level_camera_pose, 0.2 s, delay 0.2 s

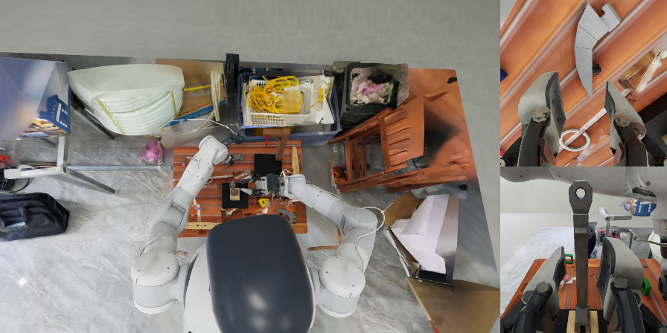R -28 1108 272, -96 -27 -3, -3 0 100, 29. L -97 1261 441, 19 96 19, 73 0 -69, 38. Camera 1325, 0 95 30, 100 0 0
R493777318404473497497500600029 L476815360519596519573500431038

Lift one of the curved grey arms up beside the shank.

R493777318404473497497500600031 L477821362518596520572500431038
